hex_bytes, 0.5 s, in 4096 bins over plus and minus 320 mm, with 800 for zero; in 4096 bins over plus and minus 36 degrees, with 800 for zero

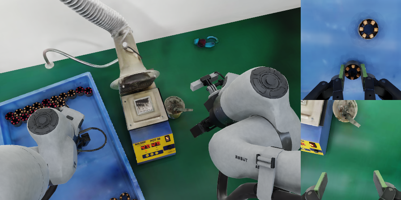R 177 720 337, -11 97 20, 86 -1 51, 90. L -265 869 313, -7 99 15, 91 0 41, 34. Camera 893, 0 86 51, 100 0 0

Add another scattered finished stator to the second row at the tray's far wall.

8008008008008008000109E588676781F81076AFFB
